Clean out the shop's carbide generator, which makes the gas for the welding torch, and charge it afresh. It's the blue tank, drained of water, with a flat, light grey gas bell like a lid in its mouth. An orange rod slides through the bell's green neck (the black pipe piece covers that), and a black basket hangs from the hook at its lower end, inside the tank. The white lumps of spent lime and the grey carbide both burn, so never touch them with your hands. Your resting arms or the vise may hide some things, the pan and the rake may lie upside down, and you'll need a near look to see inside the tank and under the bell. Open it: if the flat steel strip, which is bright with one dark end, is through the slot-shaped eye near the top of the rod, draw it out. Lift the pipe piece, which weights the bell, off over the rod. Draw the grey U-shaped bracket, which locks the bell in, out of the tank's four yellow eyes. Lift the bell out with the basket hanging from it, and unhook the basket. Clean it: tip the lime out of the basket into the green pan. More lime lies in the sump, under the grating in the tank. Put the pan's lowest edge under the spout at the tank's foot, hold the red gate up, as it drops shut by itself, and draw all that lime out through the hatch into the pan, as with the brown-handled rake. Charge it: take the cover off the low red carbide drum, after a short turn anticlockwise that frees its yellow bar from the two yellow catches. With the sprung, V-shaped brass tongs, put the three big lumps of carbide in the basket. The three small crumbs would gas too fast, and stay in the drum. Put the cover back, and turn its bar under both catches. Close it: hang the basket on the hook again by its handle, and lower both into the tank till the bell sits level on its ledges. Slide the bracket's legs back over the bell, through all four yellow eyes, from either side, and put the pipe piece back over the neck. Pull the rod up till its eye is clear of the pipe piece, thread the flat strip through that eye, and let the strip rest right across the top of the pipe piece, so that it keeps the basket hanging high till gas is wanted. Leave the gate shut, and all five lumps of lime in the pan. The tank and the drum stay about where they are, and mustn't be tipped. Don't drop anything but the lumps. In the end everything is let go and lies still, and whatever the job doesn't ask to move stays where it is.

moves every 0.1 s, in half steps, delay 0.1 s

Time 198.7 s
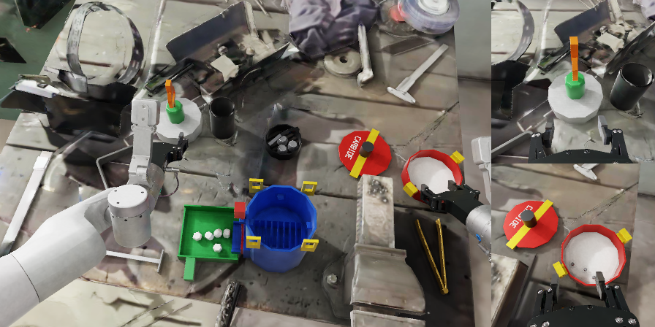C562 R594700341490570571599499515048e637643223 L459698367504550586600500495058e404638256

R455492567488490498500
R450498561488492498500
R445504554490492499500
R438508549492492499500
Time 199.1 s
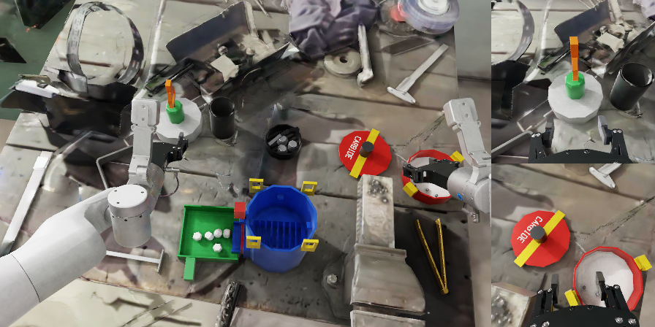C562 R587700353487577563598500521048e628642238 L459698367504550586600500495058e404638256

R441512542494494499500
R457506528496496499500
R467506523496496499500
R471506522
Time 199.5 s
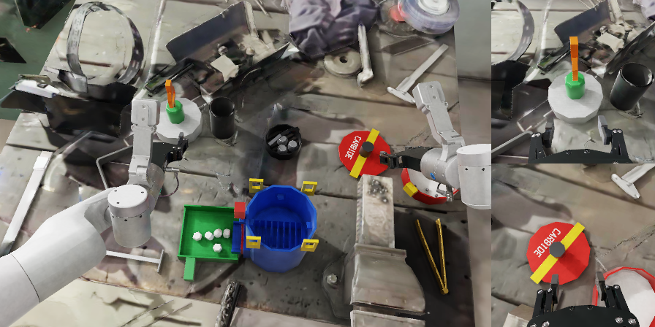C562 R578702360485580559597500524048e619642248 L459698367504550586600500495058e404638256

R468506520498496498500
R474504516
R478502513498496500500
R483502510
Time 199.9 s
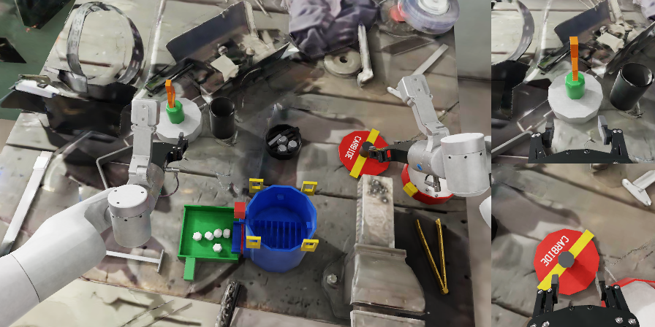C562 R573703363485581557597500526048e614642253 L459698367504550586600500495058e404638256

R487502510
R485502510498498498500
R485502510
R483500510
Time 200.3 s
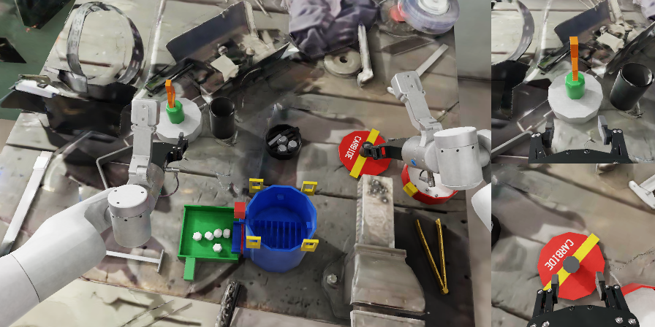C562 R571704365484582555596500527048e611641255 L459698367504550586600500495058e404638256

R489500506
R494500503
hold
hold
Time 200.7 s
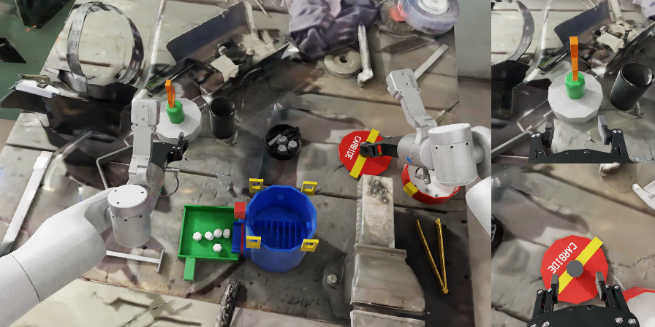C562 R570704366484582555596500527048e609642256 L459698367504550586600500495058e404638256

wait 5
R497520506
R496536513
R493542509
R495534507498498500500
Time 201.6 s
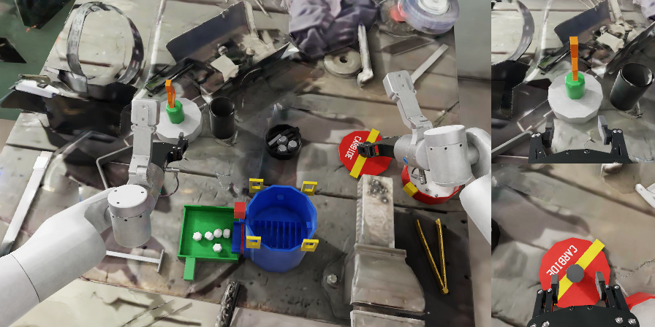C562 R569708368484582556596500527048e607643257 L459698367504550586600500495058e404638256

R495526507
R499516504
R496514503
R499514504
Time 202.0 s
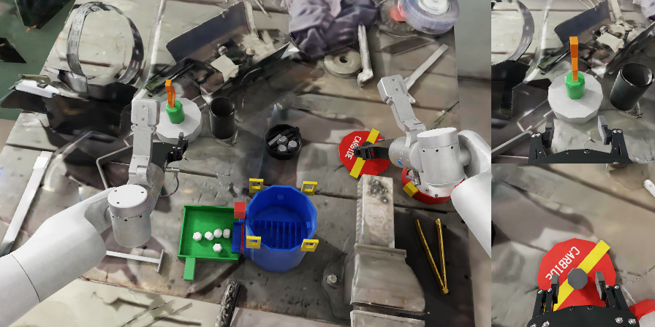C562 R568712369484582555596500528048e605645258 L459698367504550586600500495058e404638256

R499516504
R499514504
R499514504
R499514504
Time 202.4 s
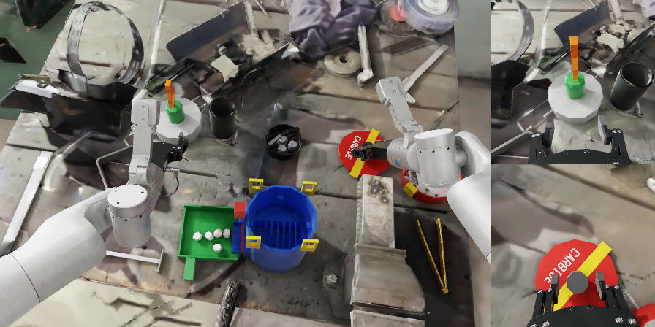C562 R568715370484582555596500528048e603645259 L459698367504550586600500495058e404638256

R498510502
R498506500
R500502500500500500460
R500502500500500500460
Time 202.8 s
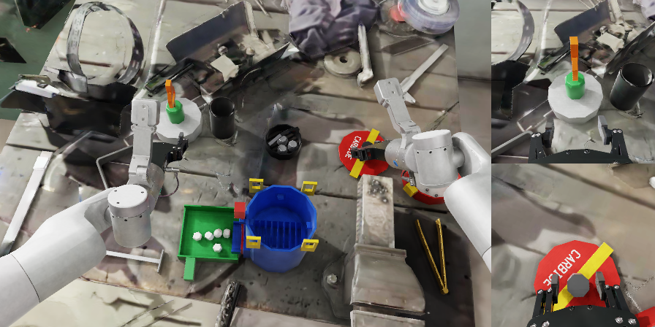C562 R568716371484582555596500528043e602646259 L459698367504550586600500495058e404638256

R500500500500500500464
R500500500500500500475
R500500500500500500475
R500500498500500500475
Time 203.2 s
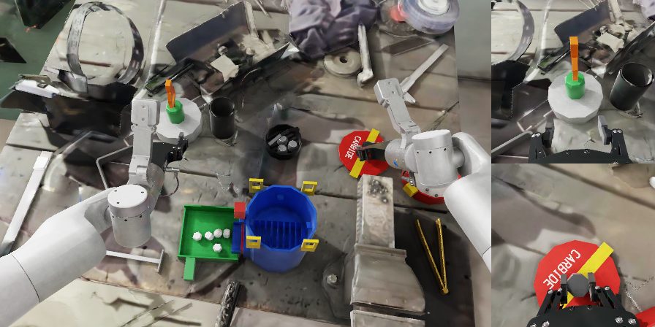C562 R568716371484582555596500528026e602646259 L459698367504550586600500495058e404638256

R500502498
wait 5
R502458500
R502416500
R529406494
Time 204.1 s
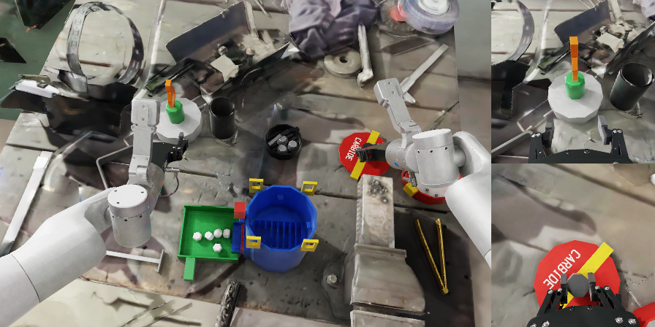C562 R568713369484583553596500528026e604645259 L459698367504550586600500495058e404638256

R556424482
R577462471
R573480472
R567494471
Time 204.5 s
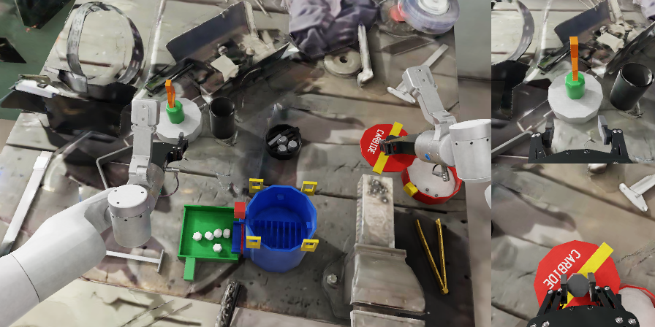C562 R578702365484582554596500529026e613639254 L459698367504550586600500495058e404638256

R567494473
R567492473
R565492473
R559496476502504500490
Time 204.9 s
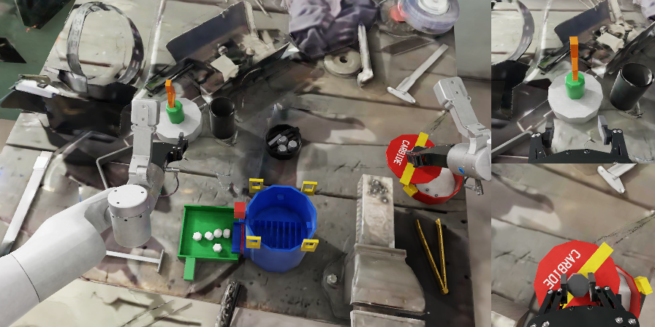C562 R591702359484583554596500529026e621638247 L459698367504550586600500495058e404638256

R550500481
R542502484
R531502488
R515510494
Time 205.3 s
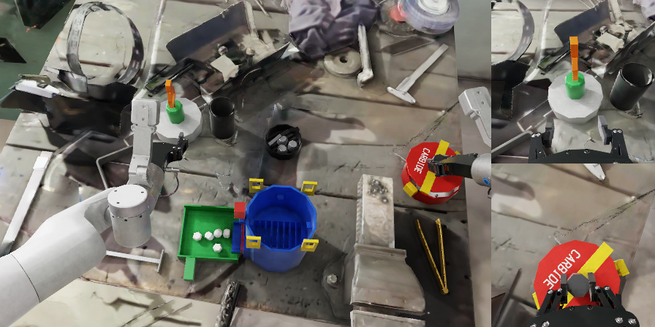C562 R600703355485582555596500527026e626638241 L459698367504550586600500495058e404638256

R504514499
R500518500
R500514500
R500506502
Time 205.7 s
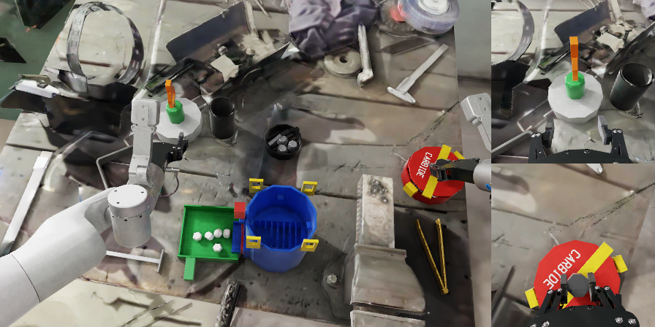C562 R601706354485582555596500527026e627639240 L459698367504550586600500495058e404638256

hold
R499496504
R498502502
R498508502
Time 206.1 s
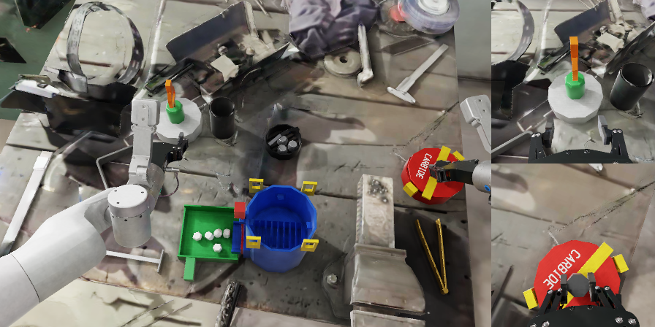C562 R601707354485582555596500527026e627639240 L459698367504550586600500495058e404638256

R498510502
R498508502
hold
hold
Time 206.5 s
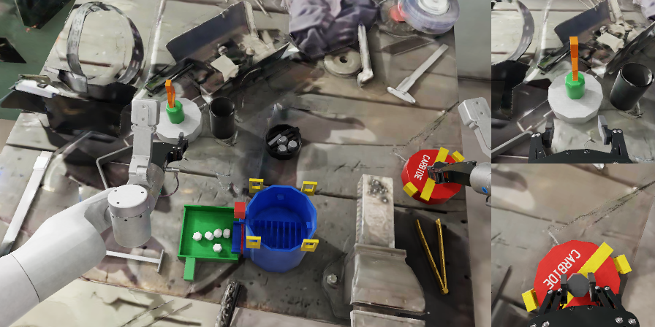C562 R601709354485582555596500527026e627640241 L459698367504550586600500495058e404638256

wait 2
R500498502500510500490
R500498500500522500490
R498500498500526500490
R498500498500524502490
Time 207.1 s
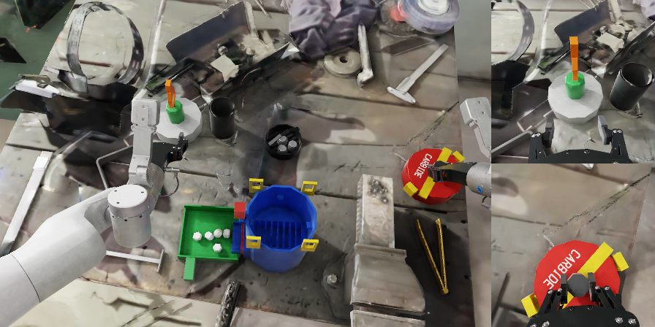C562 R602709355491582557599499516026e627642241 L459698367504550586600500495058e404638256

R498500498500522500490
R498500500500524500490
R498498500500524500490
R496498501500524500490
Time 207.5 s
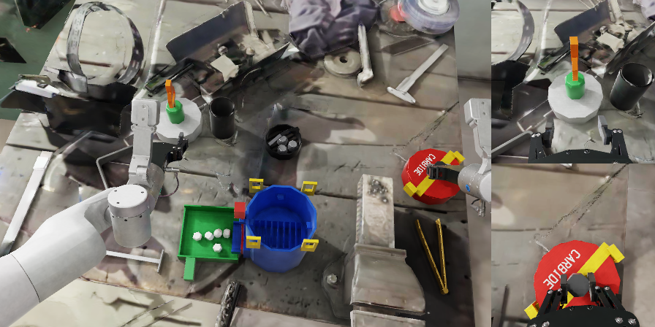C562 R602709354501582557600500498026e626644241 L459698367504550586600500495058e404638256

R498498500500524500490
R496500501500522500490
R496498501500512500490
R496498501
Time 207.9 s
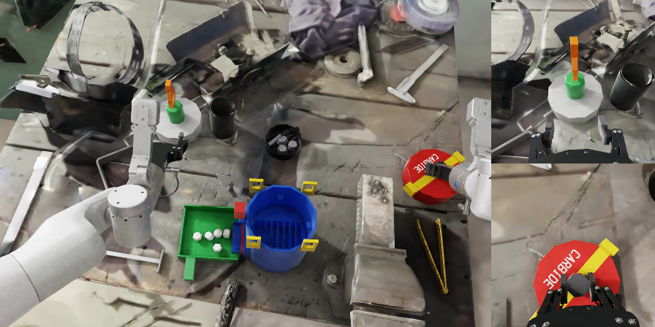C562 R602709354511582556598500482026e624645243 L459698367504550586600500495058e404638256

hold
hold
R498498500500500500523
R498498500500500500523
R498500500500500500520
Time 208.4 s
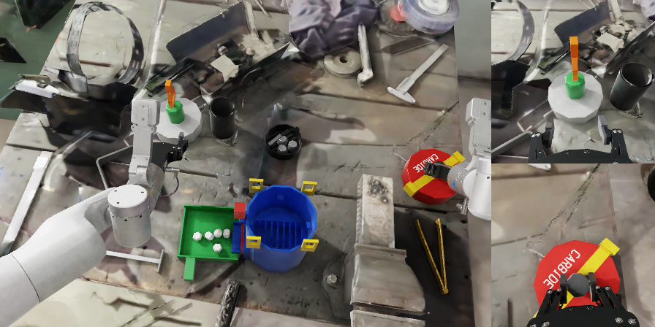C562 R602709354511582556598499481035e624646243 L459698367504550586600500495058e404638256

R500500500500500500506
hold
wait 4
R498456488
R497412478
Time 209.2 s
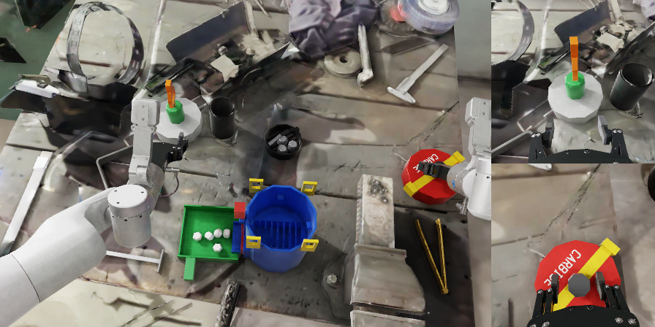C562 R601708354511582556598499481048e624645243 L459698367504550586600500495058e404638256

R497394478508486501500
R495406478512472502500
R501432476512468502500
R499446480512468500500e530496454
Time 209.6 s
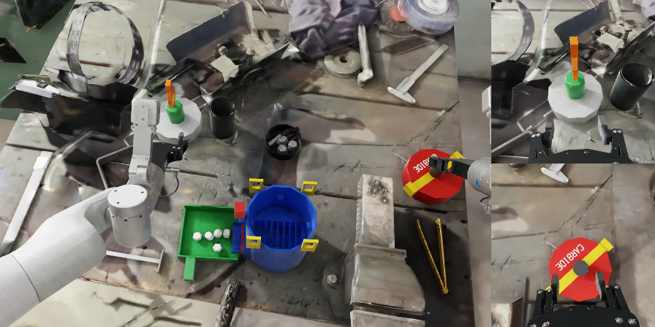C562 R599691349502580560600502495048e630640236 L459698367504550586600500495058e404638256

R499458478510468501500e526498456
R495462476510468503500
R497462476510468503500
R495456476510466503500
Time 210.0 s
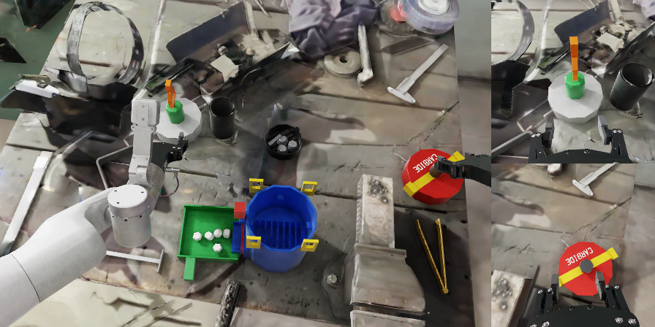C562 R597682345485574565598502520048e635639228 L459698367504550586600500495058e404638256

R490458473510468503500
R484460472510468503500
R476460469510466503500
R471460468510466503500
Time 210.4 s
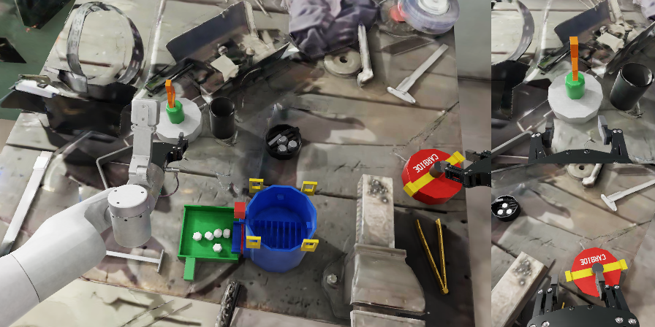C562 R593673340467569565590502544048e638637221 L459698367504550586600500495058e404638256

R461462463508468503500
R454466460506470503500
R466476470504480503500
R466480472502482502500
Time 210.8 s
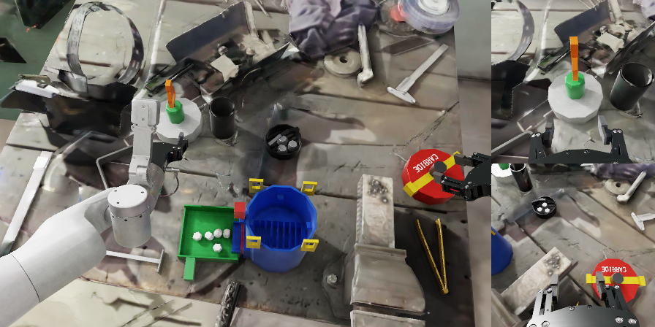C562 R585666332451564559577501563048e639635217 L459698367504550586600500495058e404638256

R453480464502476502500
R451478464504476503500
R453478464504478503500
R452478462504478503500
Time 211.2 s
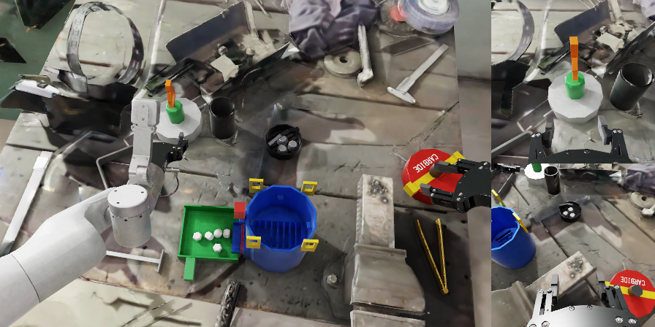C562 R576662326441562552566501575048e640634216 L459698367504550586600500495058e404638256

R455478466504478503500
R475488481502488502500
R478490485502490502500
R473488481502488502500
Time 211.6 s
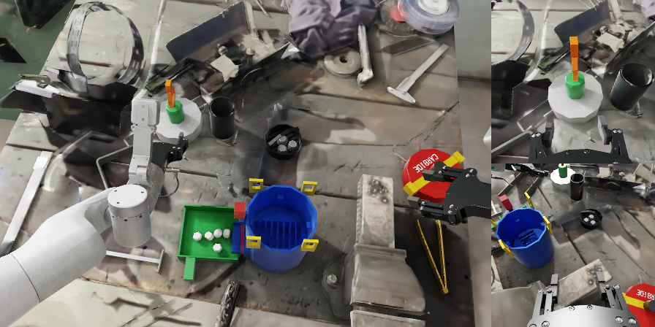C562 R568659320433559545557501582048e640633216 L459698367504550586600500495058e404638256

R475488481502488500500
R480490487502490500500
R485490490502492502500
R487492492502494502500
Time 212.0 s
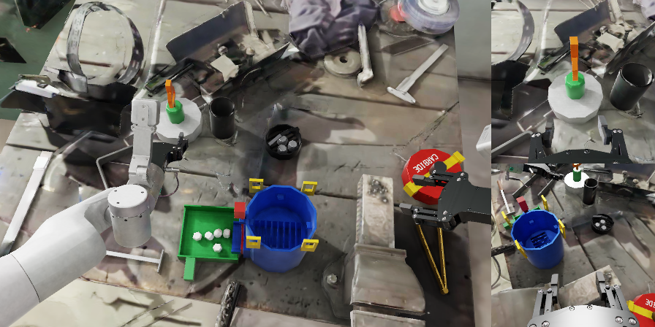C562 R564657317430558541550501586048e640633216 L459698367504550586600500495058e404638256

R489494491500494500500
R488494489
R489494493502496500500e499508504
R489496493502494502500e499510504
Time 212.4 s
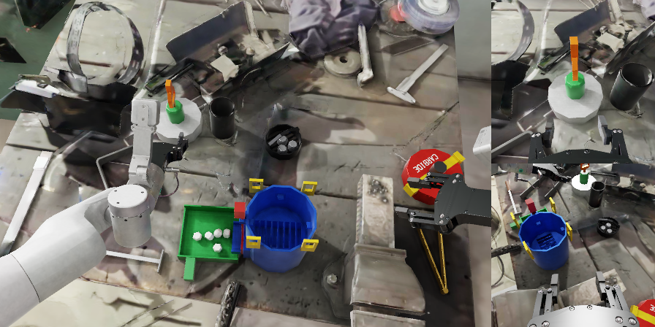C562 R562656315428558539547500588048e639633217 L459698367504550586600500495058e404638256

R493502495
hold
hold
hold
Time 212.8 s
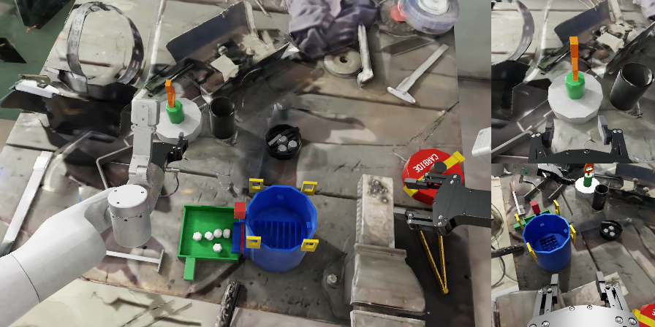C562 R561656314427557537545500589048e639634217 L459698367504550586600500495058e405638257

L504510528502500500500
L506520556504498499500
L505520552
L505520550
L503518552502498500500
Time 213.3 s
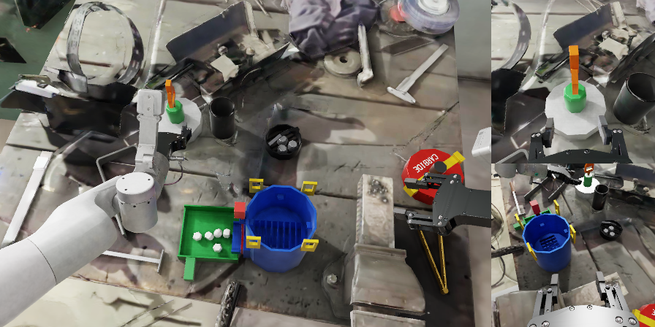C562 R561656314427557537545500589048e639634217 L460701376504549587600500496058e409640262

L504518546
L505516534502500500500
L501514526e516520512
L501512522e513520510
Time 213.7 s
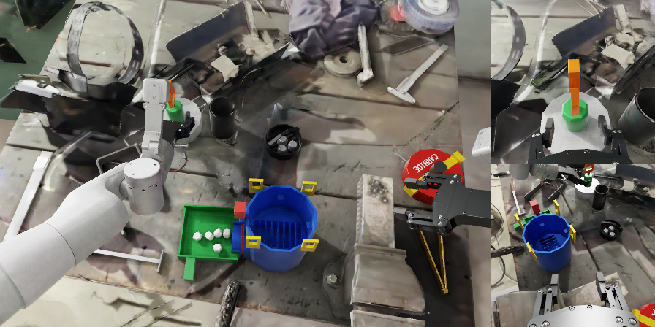C562 R561656314427557537545500589048e639634217 L461704384504547588600500496058e415642267

L500512518
L501508510
L499506508
L502508512
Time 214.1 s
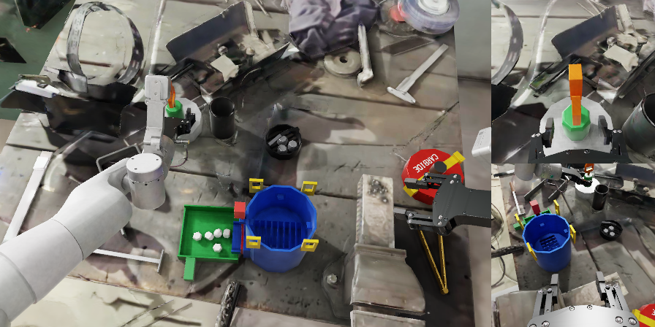C562 R561656314427557537545500589048e639634217 L461705387503547588600500496058e417644269

L502508514
L502508512
L499508510
L501506506
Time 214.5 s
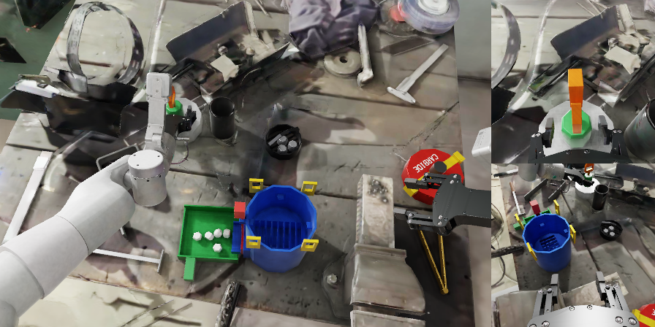C562 R561656314427557537545500589048e639634217 L461707390503547588600500496058e419645270

hold
L500500500500498500460
L500500500500498500460
L502500500500500500460
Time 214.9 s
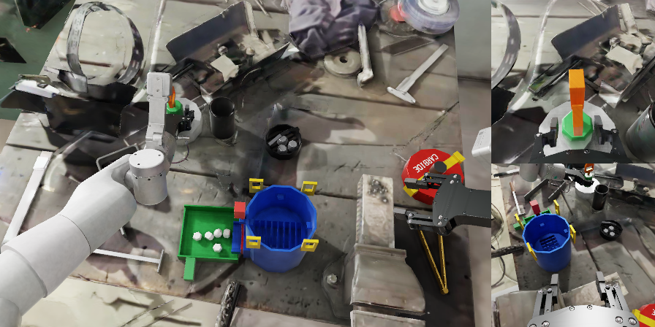C562 R561656314427557537545500589048e639634217 L461707390503547588600500497041e419646271

L502500500500500500466
L502500500500500500466
L502500500500500500465
hold
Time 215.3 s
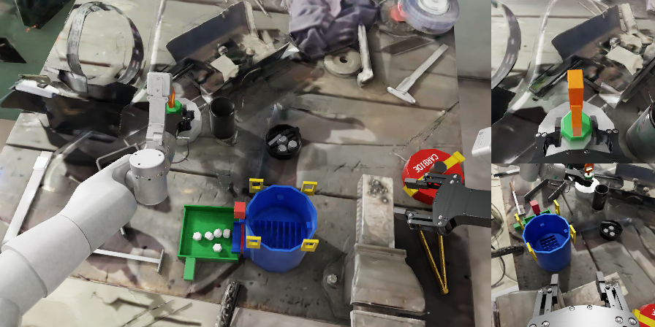C562 R561656314427557537545500589048e639634217 L461707390502547588600500497036e419645270

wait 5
L500456500
L500410500
L497374506
L495368509506500497490
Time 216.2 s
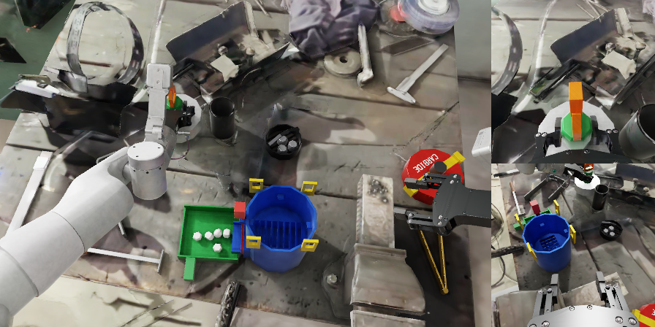C562 R561656314427557537545500589048e639634217 L461698389503549587600501496036e417642269

L512378502504508497490e482474484
L526384499504512499490e486480488
L549426491504520497490
L563462487504526497490
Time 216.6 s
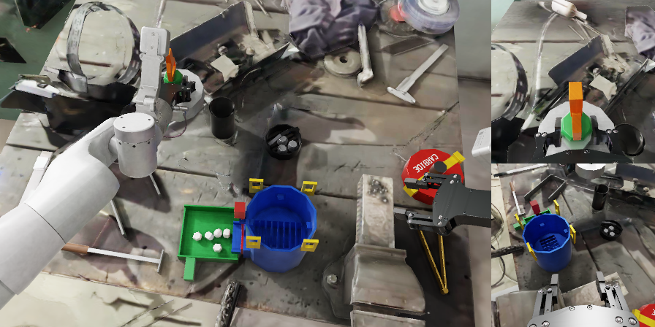C562 R561656314427557537545500589048e639634217 L466678389510549587599500489036e414636267

L551486487502522500490
L549488487502522500490
L560490484502526500490
L551492487502522500490
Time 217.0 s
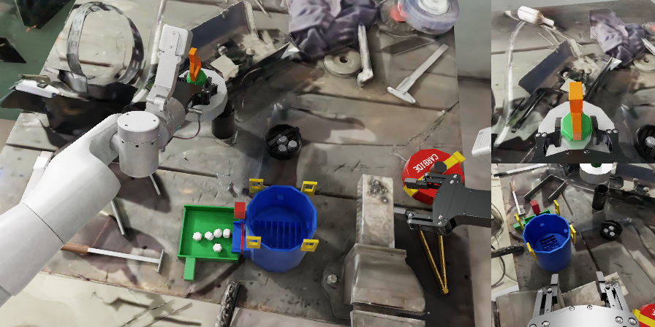C562 R561656314427557537545500589048e639634217 L479675385526548584596499471036e414635267

L555492489502522500490
L563492485502526500490
L553492489502524500490e509510507
L549492489502522500490e509512509
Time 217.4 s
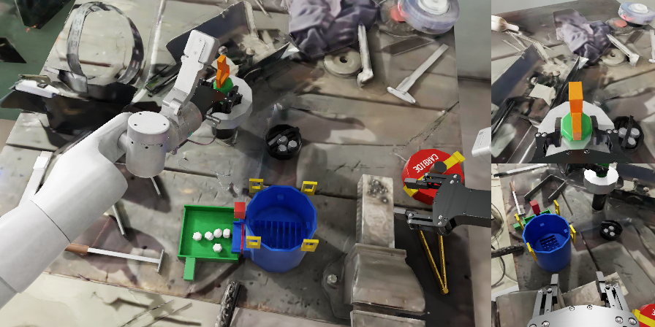C562 R561656314427557537545500589048e639634217 L492676382541548578589500454036e416635268

L559494488502524498490
L555494489502522500490
L553494489502522500490
L561494488502526500490
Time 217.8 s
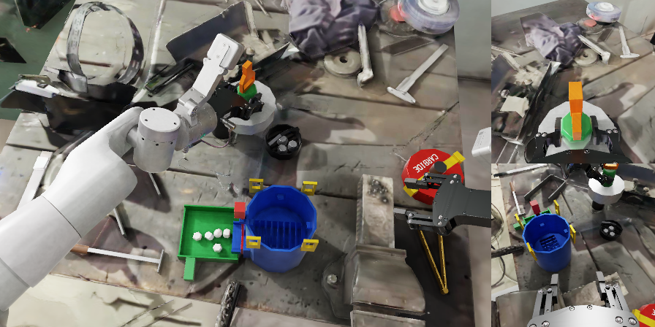C562 R561656314427557537545500589048e639634217 L503676378554548570579500439036e419636271

L555492489502522500490
L553492491502522500490
L559492488502526500490
L553492489502522500490e528508516
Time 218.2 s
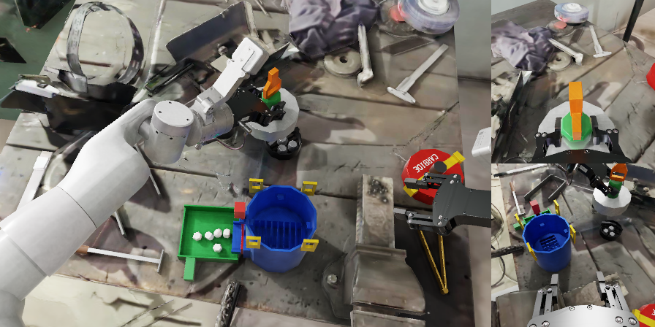C562 R561656314427557537545500589048e639634217 L516676375566548558567500425036e424636274

L546512494502518500490e528518516
L545534492500518498490
L531528494500512498490
L508536501
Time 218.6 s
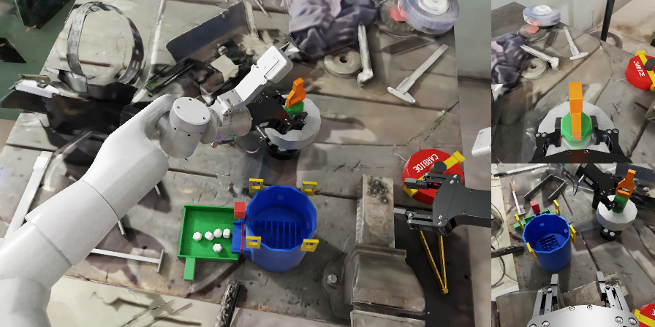C562 R561656314427557537545500589048e639634217 L526680372573548548555500417036e430639277

L497548506
L498542502
L498532502
L499528504
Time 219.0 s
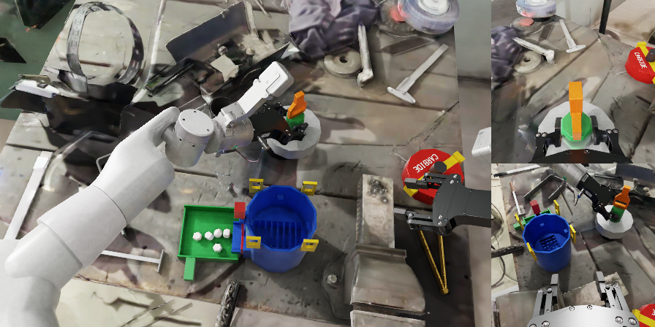C562 R561656314427557537545500589048e639634217 L527689372574547548554500416036e431643278

L496536503
L497526504
L497510504
L499500504
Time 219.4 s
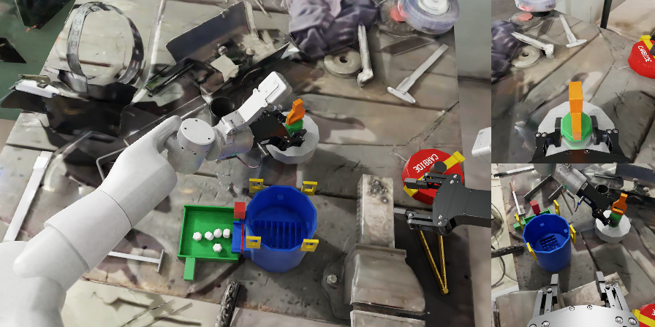C562 R561656314427557537545500589048e639634217 L526695372574547548555500416036e432645278

L499496504
L495496511
L490496515
L488494516
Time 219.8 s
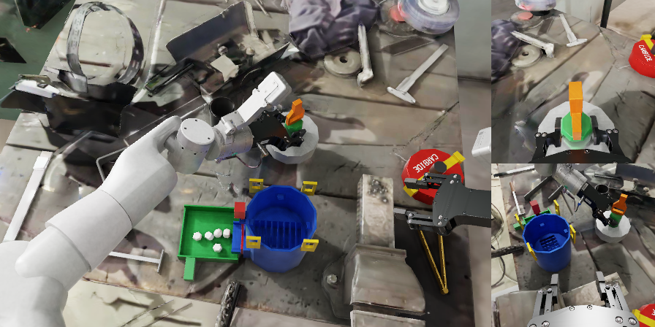C562 R561656314427557537545500589048e639634217 L526695372574547548555500416036e433645278

L490494515
L490494517
L490494517
L492494513
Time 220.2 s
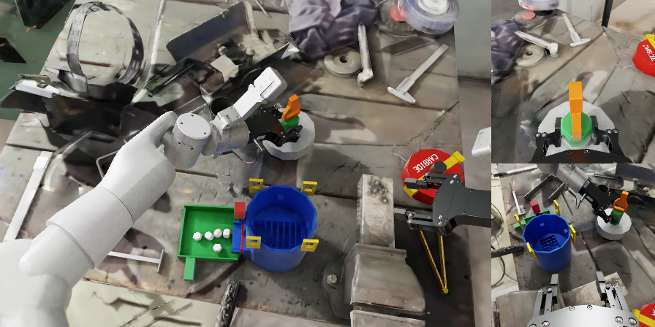C562 R561656314427557537545500589048e639634217 L524695375574547548555499416036e434646279

L497494506
L499494504
L499494504
L499494504
L499494504
L499494504
L498496502
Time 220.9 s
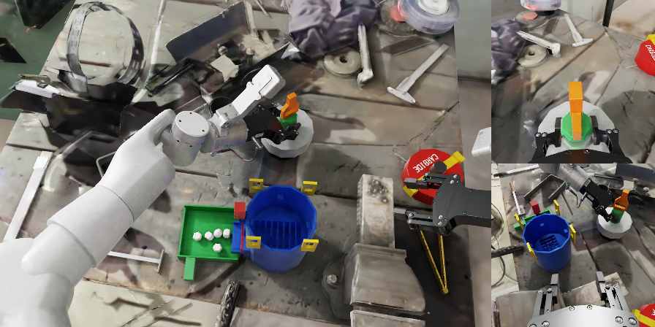C562 R561656314427557537545500589048e639634217 L524695376574547548555500416036e434645279

L498496502
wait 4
L500478500
L500458500
L498426502
L498404502
